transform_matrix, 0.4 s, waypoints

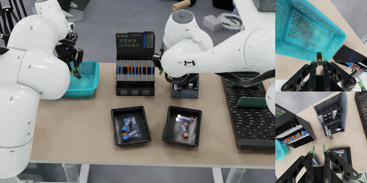R 594 -37 157, 34 8 -94, -31 -93 -19, 33. L 647 354 112, 2 -20 -98, 60 -78 17, 15. Camera -405 53 968, 74 2 -68, 3 -100 0
right matrix: 0.888 -0.312 0.339 0.594 -0.358 -0.930 0.080 -0.037 0.290 -0.192 -0.938 0.157; gripper: 0.033
left matrix: 0.801 0.599 0.018 0.647 0.590 -0.783 -0.196 0.354 -0.103 0.167 -0.980 0.112; gripper: 0.015

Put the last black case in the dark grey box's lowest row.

right matrix: 0.801 -0.592 0.090 0.591 -0.591 -0.760 0.270 0.045 -0.091 -0.269 -0.959 0.172
left matrix: 0.491 0.863 0.115 0.611 0.836 -0.430 -0.339 0.263 -0.243 0.263 -0.934 0.126; gripper: 0.000
